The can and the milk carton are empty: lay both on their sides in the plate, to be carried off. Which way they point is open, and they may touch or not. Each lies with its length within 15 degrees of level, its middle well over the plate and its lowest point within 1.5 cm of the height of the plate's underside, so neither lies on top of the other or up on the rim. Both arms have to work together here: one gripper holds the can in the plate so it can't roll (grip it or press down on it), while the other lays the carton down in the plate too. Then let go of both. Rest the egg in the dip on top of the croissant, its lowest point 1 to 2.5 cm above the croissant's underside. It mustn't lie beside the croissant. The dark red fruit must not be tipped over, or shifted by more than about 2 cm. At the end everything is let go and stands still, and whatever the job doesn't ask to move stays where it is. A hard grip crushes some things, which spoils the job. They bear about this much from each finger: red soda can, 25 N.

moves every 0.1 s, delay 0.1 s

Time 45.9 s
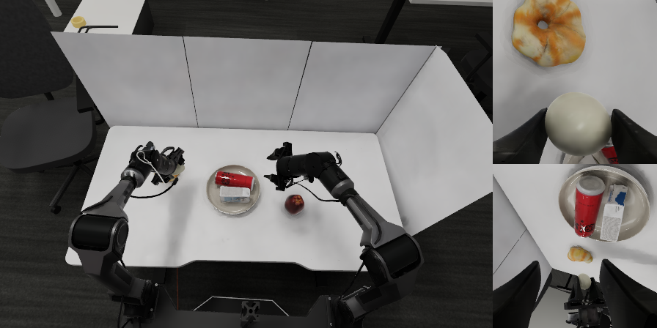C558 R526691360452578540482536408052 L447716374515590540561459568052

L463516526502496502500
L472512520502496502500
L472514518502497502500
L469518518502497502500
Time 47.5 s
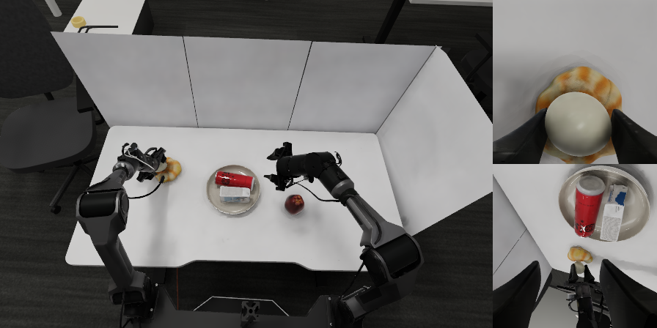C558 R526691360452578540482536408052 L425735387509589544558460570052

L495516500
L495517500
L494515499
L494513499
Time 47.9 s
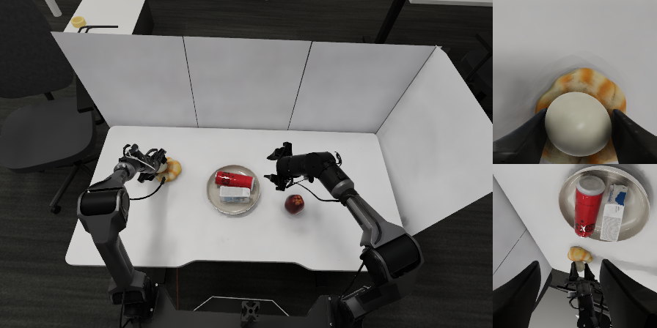C558 R526691360452578540482536408052 L425738388509589545558459570052

L495511498
L495510498
L495510498
L495510498
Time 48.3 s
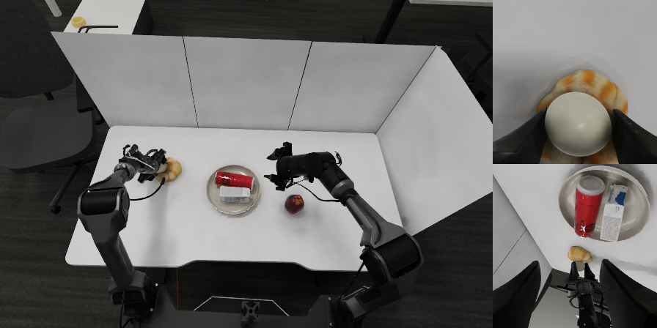C558 R526691360452578540482536408052 L424738388508589545558459570052

L496508498
L498505498
L500502499
hold
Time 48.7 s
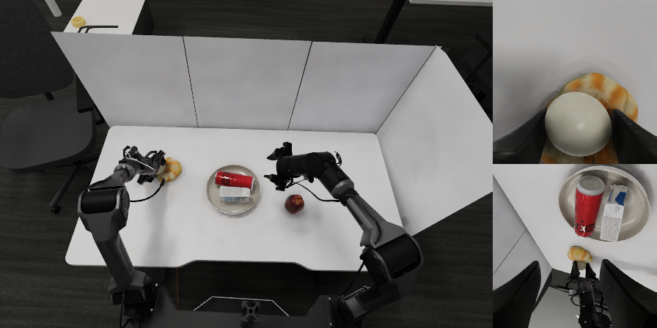C558 R526691360452578540482536408052 L423740388508589544557460571052

hold
hold
L500500500500500500514
L500500500500500500511
L500500500500500500505
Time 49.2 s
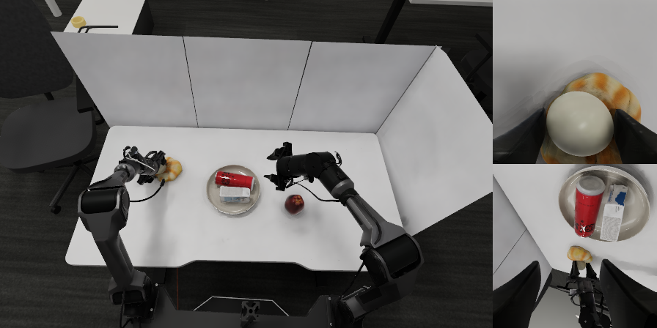C558 R526691360452578540482536408052 L423741387508589544557460571060

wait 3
L500489500
L500479498
L500465497
L500452497
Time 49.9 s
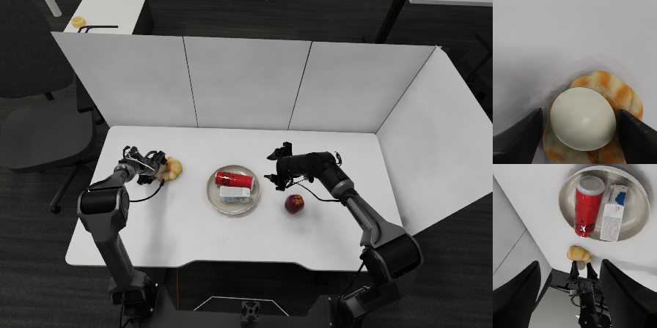C558 R526691360452578540482536408052 L423739387508590543557460572063

L502438496504501501500
L504431493506502502500
L507428489508503502500
L510427487510503503500
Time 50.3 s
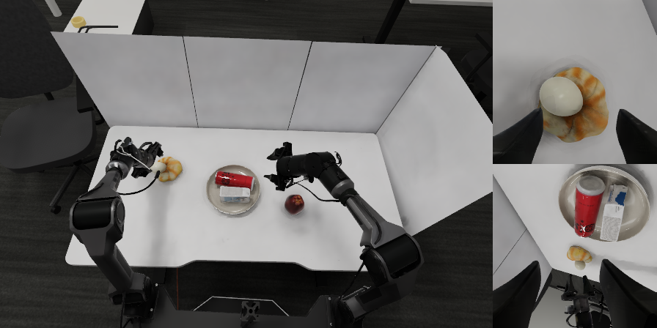C558 R526691360452578540482536408052 L424721385508588547558457569063

L512428482511504504500
L514429479512504504500
L509452484508503503500
L505476490504502502500
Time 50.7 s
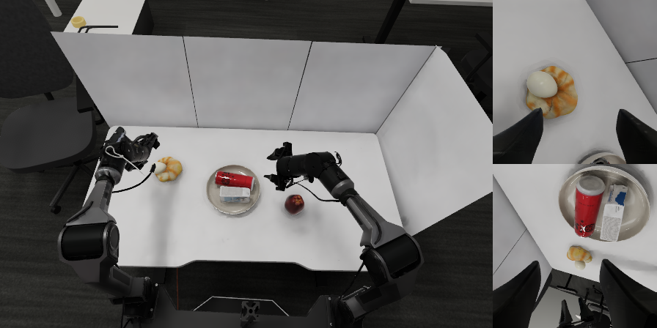C558 R526691360452578540482536408052 L427698381507581558562450561063

L502493495
L502497496
L501496496
L501496497
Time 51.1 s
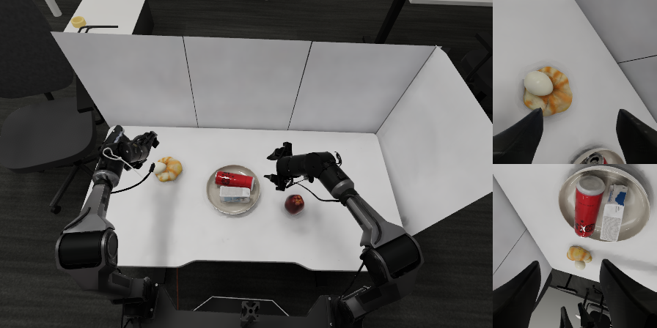C558 R526691360452578540482536408052 L428695380507580560563450559063

L501496497
L501498498
hold
hold
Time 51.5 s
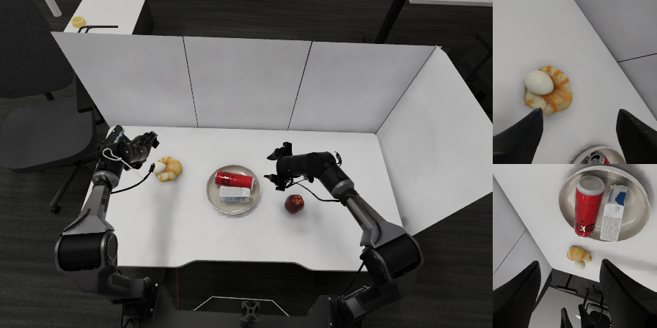C558 R526691360452578540482536408052 L428694379507580560564450559063

hold
hold
hold
hold
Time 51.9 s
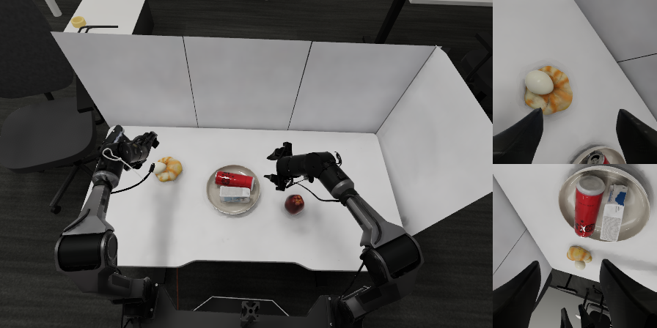C558 R526691360452578540482536408052 L428694379507580560563450559063

hold
hold
hold
hold
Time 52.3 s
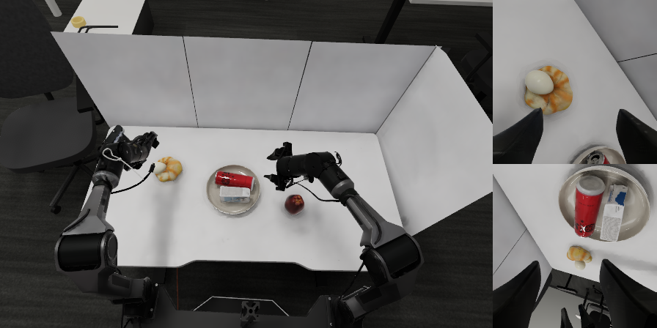C558 R526691360452578540482536408052 L428694379507580560563450559063

hold
hold
hold
hold
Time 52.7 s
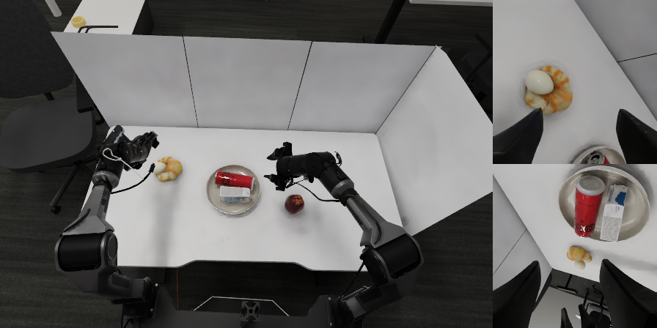C558 R526691360452578540482536408052 L428694379507580560563450559063

done
